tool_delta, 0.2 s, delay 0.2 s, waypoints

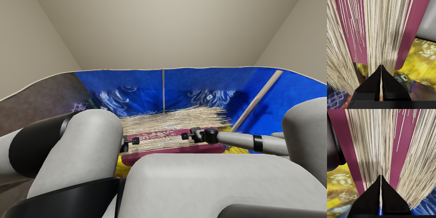R 225 647 327, -4 96 29, -12 -29 95, 2. L -264 650 254, -4 98 17, 22 18 -96, 2. Base. Camera 697, 0 72 69, 100 0 0

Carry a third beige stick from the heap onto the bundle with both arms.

R501501504499500500498 L500497503502500500498 B500500500
